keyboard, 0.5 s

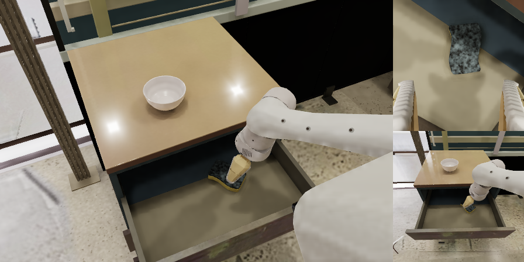R 124 778 571, -17 97 18, 56 -5 83, 115. Camera 939, 0 74 67, 100 0 0

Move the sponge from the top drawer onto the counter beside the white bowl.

> a7 f24 w9
